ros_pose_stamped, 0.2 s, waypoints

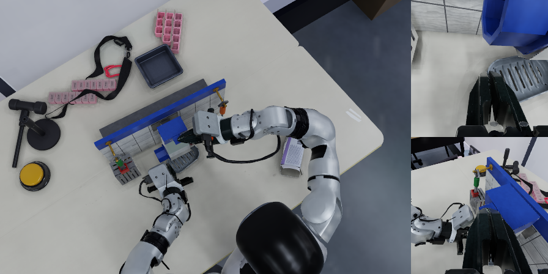R 325 -1 249, 47 78 -41, 86 -52 0, 0. L 345 50 24, 76 -35 -55, -25 -94 24, 2. Camera 80 115 1139, 23 -17 -96, -59 -81 0
right_pose: {position: {x: 0.3254, y: -0.0013, z: 0.2494}, orientation: {x: -0.731, y: -0.413, z: -0.473, w: 0.266}}
right_gripper: {position: 0.0000}
left_pose: {position: {x: 0.3449, y: 0.0500, z: 0.0236}, orientation: {x: 0.879, y: -0.061, z: 0.442, w: 0.166}}
left_gripper: {position: 0.0021}

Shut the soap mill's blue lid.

right_pose: {position: {x: 0.3256, y: -0.0025, z: 0.2455}, orientation: {x: -0.736, y: -0.412, z: -0.470, w: 0.262}}
left_pose: {position: {x: 0.3614, y: 0.0516, z: 0.0174}, orientation: {x: 0.881, y: -0.056, z: 0.440, w: 0.163}}
left_gripper: {position: 0.0000}
